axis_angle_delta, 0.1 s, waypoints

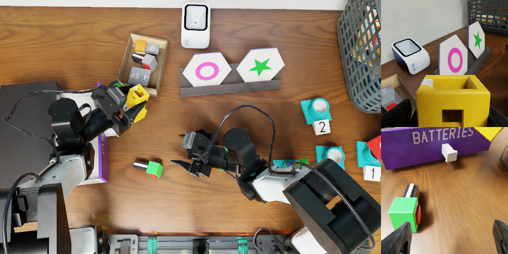R 246 48 87, 28 89 -37, 96 -28 7, 66. L 356 157 173, 65 -74 -17, -76 -65 -6, 51. Camera 26 34 900, 33 -2 -94, 0 -100 2

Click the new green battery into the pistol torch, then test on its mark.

right position: -3.0 -0.4 -2.8; rotation: 0.05 0.94 0.33 3.0; gripper: 6.6
left position: 0.0 -0.1 0.0; rotation: -0.13 0.98 -0.14 0.2; gripper: 1.1
